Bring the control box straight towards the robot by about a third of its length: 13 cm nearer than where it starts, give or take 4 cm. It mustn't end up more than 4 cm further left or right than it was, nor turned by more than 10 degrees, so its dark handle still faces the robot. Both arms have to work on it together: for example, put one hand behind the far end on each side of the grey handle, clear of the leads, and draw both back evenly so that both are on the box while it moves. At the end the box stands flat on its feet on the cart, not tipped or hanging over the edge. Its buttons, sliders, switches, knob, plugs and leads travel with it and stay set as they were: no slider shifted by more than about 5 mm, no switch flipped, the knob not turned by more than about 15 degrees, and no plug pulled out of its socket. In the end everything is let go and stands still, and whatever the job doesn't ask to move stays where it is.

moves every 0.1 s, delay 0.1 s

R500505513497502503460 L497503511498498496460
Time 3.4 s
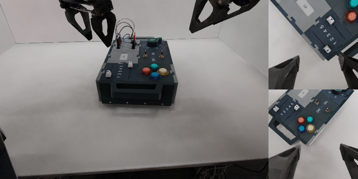C538 R539527336466580549581498559069 L479539350518597518574499433069

R500510526495503506460 L494507523496495493460
R502511539493507510460 L492507534496492490460
R501507545493510513462 L492505539497491489464
R500506546493510513475 L493504540497491488476
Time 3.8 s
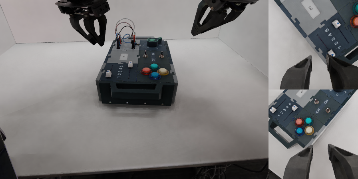C538 R539532343462582544581507558017 L477543356524596513578489438015

R500502533495508510492 L496501530498494492494
R501502534495507509500 L496500530498494492500
R501503537494506510500 L498501533498495491500
R503505544493507511500 L495502539497493489500
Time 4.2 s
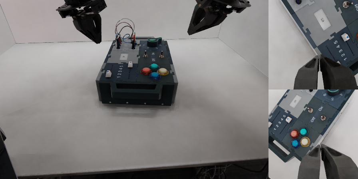C538 R539536353457581540583519552000 L476545365532594511581479444000

R503501533496506509500 L495500530498494492500
R502501533496506509500 L496499531499494492500
R502502537495506509500 L497500534498494490500
R503503544494507510500 L496500540497493489500
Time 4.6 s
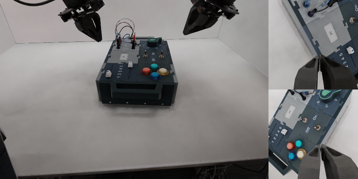C538 R539540366450580535584533544000 L475548376542590509582467453000

R504500534497505508500 L495498531499494492500
R503500534497505508500 L497498530499495492500
R502501538496506509500 L499499534499495491500
R503502543494506510500 L498500540498493489500
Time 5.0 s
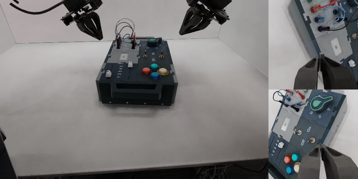C538 R539544377445577532583544536000 L474550386550586507581456462000

R504498533496505508500 L497497531499495492500
R503498534497505508500 L499497531499495492500
R502500538496506509500 L501497535499494490500
R502502543495507511500 L501499539498493489500
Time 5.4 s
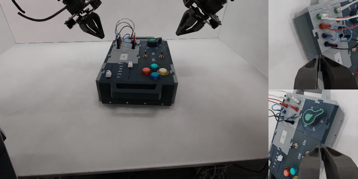C538 R540547387441575529580552529000 L473552394557582507579448468000

R504497533497505508500 L499496530499494492500
R503497533497505508500 L501496531500494492500
R501498539497505509500 L505497535499494491500
R500501543495506510500 L505499539498493489500
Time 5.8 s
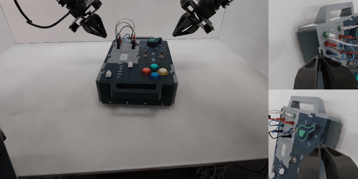C538 R539552399434571526575563518000 L474555405565575508575437479000

R502495533498505507500 L503495530500495492500
R501496533498505507500 L504496529500495492500
R499497536497505509500 L507495532500494491500
R499499537497505509500 L508496532499494491500
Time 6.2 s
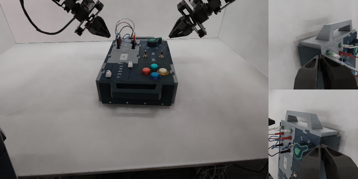C538 R539557408430568524571570509000 L476558414571570509570430487000

R501496533498505508500 L507495529500495492500
R502489523501503505500 L503491520502497495500
R501488519501502504500 L503489517503497495500
R501487520501503504500 L504488517502497495500
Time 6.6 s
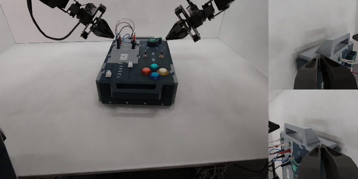C538 R537562417426563523565576500000 L479562422576564510565424495000

R500489520501503504500 L504490517502497496500
R500486518502502504500 L504489515502498496500
R501485516502502503500 L503487514503498497500
R501483515503502503500 L503487512503499497500
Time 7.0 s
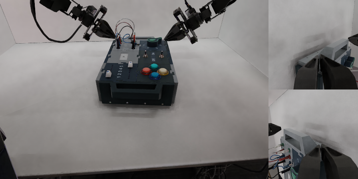C538 R536565421424562522562578496000 L480563425578561512562422499000

R501483514503502503500 L503488512503499497500
R501483515502502503500 L504487512503499497500
R501483515502502503500 L504487511503499497500
R502482512503501502500 L503485509504499498500
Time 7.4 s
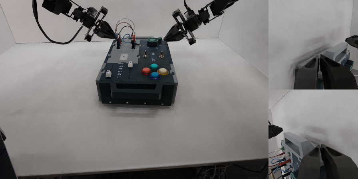C538 R536566423423560522560580493000 L481564427579559513560420501000

R502480509504501501500 L502484508504500499500
R503479509504501501500 L502484507504501499500
R503479508504501501500 L502484506504501499500
R504478508504501501500 L502485506504500499500
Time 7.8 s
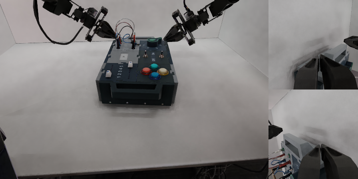C538 R535567424423560522560580493000 L481564428580559513559419502000

R503479508504501501500 L502485505504500499500
R503480508504501501500 L502485505504501499500
R502481507504500501500 L500486505504501500500
R502485505503500500500 L500488504503500500500
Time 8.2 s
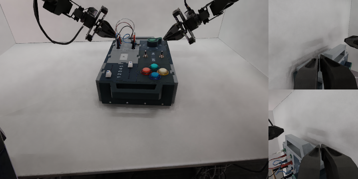C538 R536565425423559523559580493000 L482564428580558513559419501000

R501492502 L501491502
R499496501 L500495501
hold
hold
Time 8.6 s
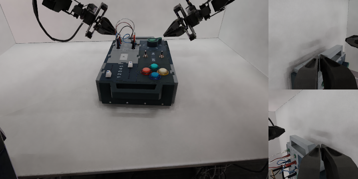C538 R536562426422558525559581495000 L482561429580558515558419499000

hold
R491513502 L508511500
R482524503 L517523501
R483527502 L518524499
R477532496 L521530495
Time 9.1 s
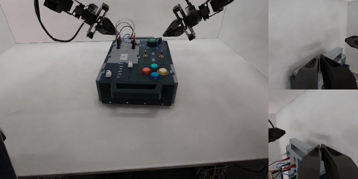C538 R535563428423558527559581495000 L484562430580557516558419498000

R475533494 L520531494
R480529490 L515527491
R484523486 L511522487
R491519482497499500500 L505517484
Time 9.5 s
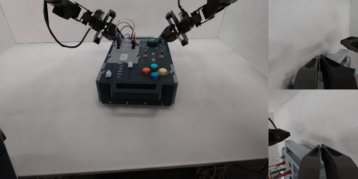C538 R529569427423558527559581496000 L490568429580557516558419497000

R494515480497499500500 L501511483
R494508478 L501503482
R494503477 L501501479
R494502472 L502502474
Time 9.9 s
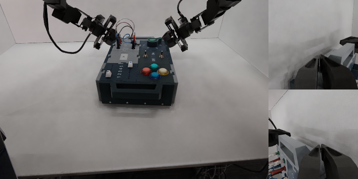C538 R529572422423558526559581495000 L490571424580557516558419498000

R494503467 L503504468
R494506461 L504506462
R492507458 L505507458497502500500
R493507456 L506508456497502500500
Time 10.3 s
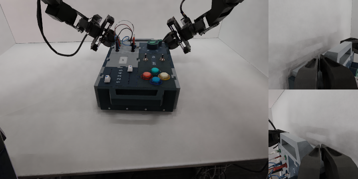C538 R529571414423558528559581495000 L489569415580557518558419498000

R492509455497498500500 L507510455497502500500
R491510454497498500500 L508511454497503501500
R491510454497497500500 L508510453496503501500
R490510454497497500500 L509511454496503501500
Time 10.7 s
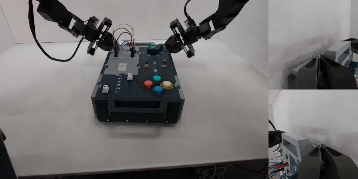C538 R530570403423557529558581495000 L488569404580557520558419498000

R489511454497497500500 L510511455496503500500
R490511459497497500500 L510512460496503500500
R490511464497496500500 L509512464496503500500
R490511473497496500500 L507512473496503501500
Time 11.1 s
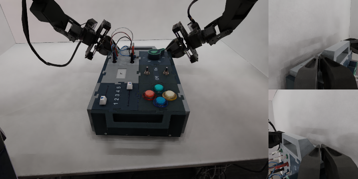C538 R530570393423557530558581495000 L488568394580556520558418498000

R491510480496496500500 L505512481496503501500
R499503488496496499500 L498504490496503501500
R506495493497496499500 L492496497496504501500
R519479495497497500540 L481480501497503500540
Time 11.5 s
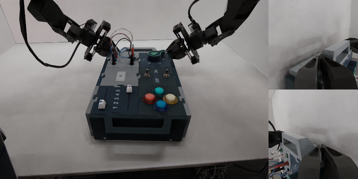C538 R530569390423557528559581495000 L488568391580557518559419498000

R529465499498498500540 L471465504498502500540
R533454501499499500540 L466454506499500500540
R529452500499499500540 L469451506499500500539
R516470498499499500526 L482470502498500500526
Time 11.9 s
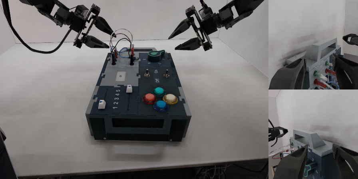C538 R538557390423558526558581495042 L481556393580557516558419498043

R506491496499498499512 L492490500498501500511
R500504496 L498504498
R499506497 L498506499
R499507497 L498506499
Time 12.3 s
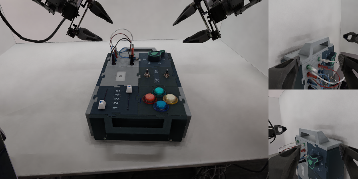C538 R542548390423558526559581496067 L477547393581557515558419497068

R499506498 L498506500
R499506498 L498507500
R499506498 L498507499
R499506499 L499506499
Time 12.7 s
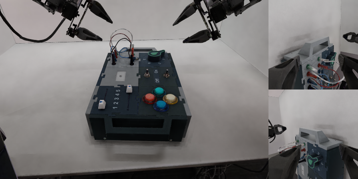C538 R542548390423558525559581496067 L477547393581557515558419497068

R499505499 L499504499
R499504499 L500502500
R500502499
hold
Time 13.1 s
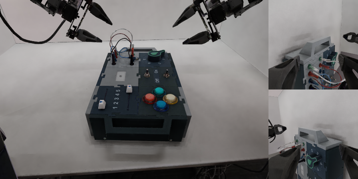C538 R542549390423558525559581495067 L477548393581557514558419498068

hold
hold
hold
hold
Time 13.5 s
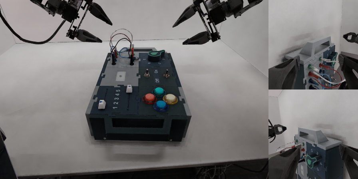C538 R542549390423558524559581495067 L477548393581557514558419498068

hold
hold
hold
hold
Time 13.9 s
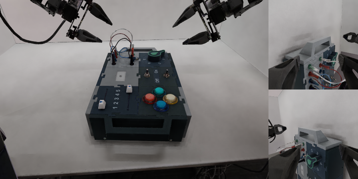C538 R542549390423558524559581495067 L477548393581557514558419498068

hold
hold
hold
hold
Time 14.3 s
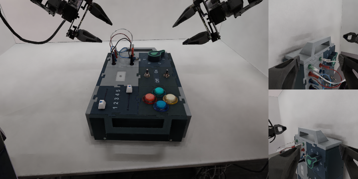C538 R542549390423558524559581495067 L477548393581557514558419498068

done
